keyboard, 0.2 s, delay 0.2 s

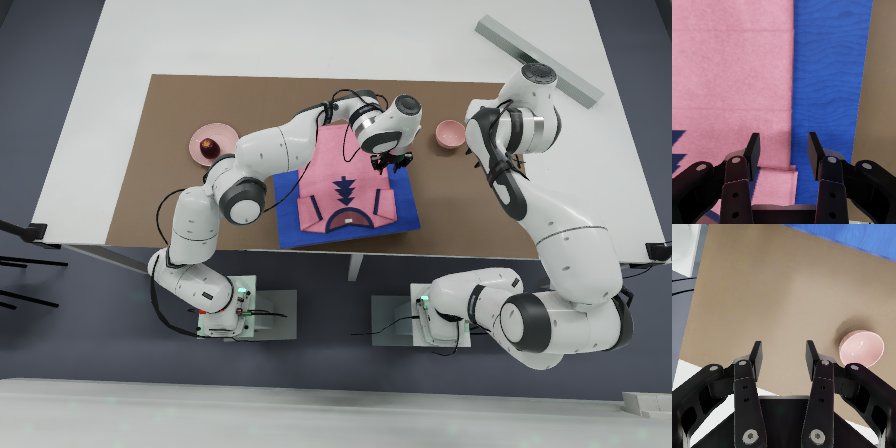R 412 878 515, 0 100 0, -40 0 92, 47. L 177 1039 560, -1 100 -1, 99 1 10, 47. Camera 1179, 0 94 33, 100 0 0

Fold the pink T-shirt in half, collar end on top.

R> x1 L> f8 s1 x1
